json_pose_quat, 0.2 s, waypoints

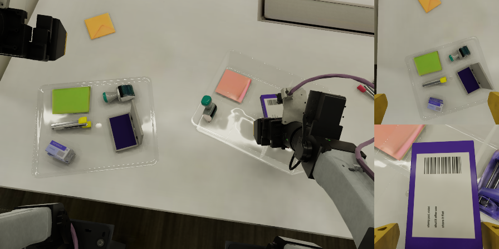R 312 -219 64, 58 14 -80, 23 -97 -1, 73. L 276 272 317, 49 -1 -87, -1 -100 1, 94. Camera -10 -9 707, 41 1 -91, 13 -99 5
{"right": {"position": [0.312, -0.219, 0.064], "rotation": [0.040, -0.942, -0.106, -0.314], "gripper": 0.073}, "left": {"position": [0.276, 0.272, 0.317], "rotation": [0.003, 0.967, -0.003, 0.255], "gripper": 0.094}}

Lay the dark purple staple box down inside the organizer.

{"right": {"position": [0.313, -0.222, 0.065], "rotation": [0.033, -0.944, -0.094, -0.314], "gripper": 0.063}}
